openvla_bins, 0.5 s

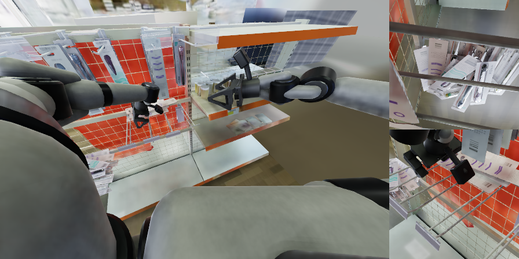R 71 -128 403, -88 -4 47, 38 -66 65, 89. L -299 -48 612, -45 67 59, 38 74 -55, 90. Base. Camera 1222, 0 -69 -72

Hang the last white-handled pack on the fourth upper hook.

128 128 128 128 128 128 252 120 118 139 131 128 127 255 128 128 128
